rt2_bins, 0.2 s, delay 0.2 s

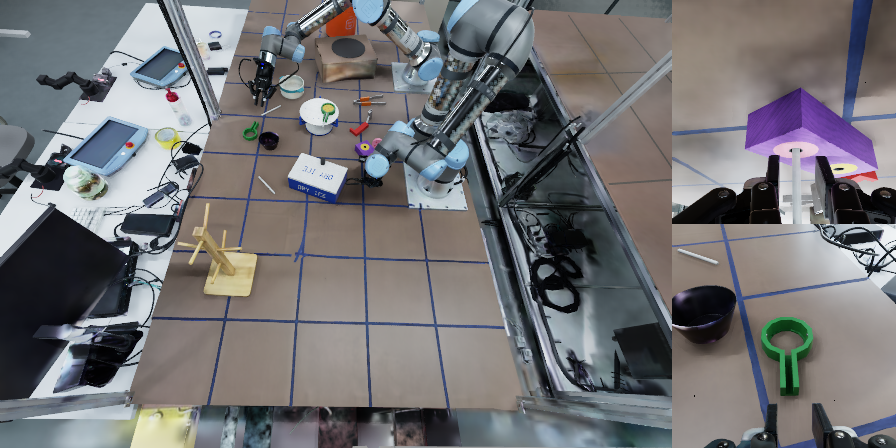R 804 -11 74, 19 76 -62, 97 -24 0, 27. L 268 296 69, -12 -70 -70, 99 -17 0, 28. Camera 467 1124 1014, -4 -47 -88, -100 -2 5

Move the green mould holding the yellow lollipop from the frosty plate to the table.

0 128 128 128 128 128 128 179 128 128 128 128 128 128 173
